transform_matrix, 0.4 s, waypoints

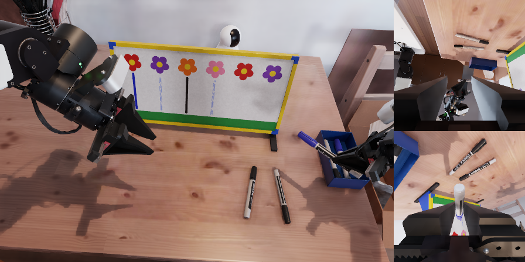R 321 -283 153, 31 62 -72, -71 65 26, 12. L 285 78 216, -5 -75 -65, 99 4 -12, 33. Camera 2 -11 586, 65 1 -76, 5 -100 3
right matrix: -0.629 -0.713 0.309 0.321 -0.433 0.652 0.622 -0.283 -0.645 0.257 -0.719 0.153; gripper: 0.012
left matrix: -0.122 0.991 -0.049 0.285 0.655 0.043 -0.755 0.078 -0.746 -0.124 -0.654 0.216; gripper: 0.033

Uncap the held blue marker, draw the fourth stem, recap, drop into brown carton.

right matrix: -0.757 -0.548 0.356 0.335 -0.340 0.796 0.501 -0.345 -0.558 0.258 -0.789 0.142; gripper: 0.000
left matrix: -0.123 0.991 -0.056 0.284 0.651 0.038 -0.759 0.078 -0.749 -0.129 -0.649 0.218; gripper: 0.034
